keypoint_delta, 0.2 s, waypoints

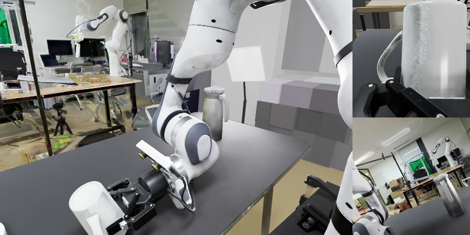R -165 365 389, -78 21 -59, -61 0 80, 84. Camera 420, 0 32 95, 100 0 0

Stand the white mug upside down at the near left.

R501498498503502496497503504
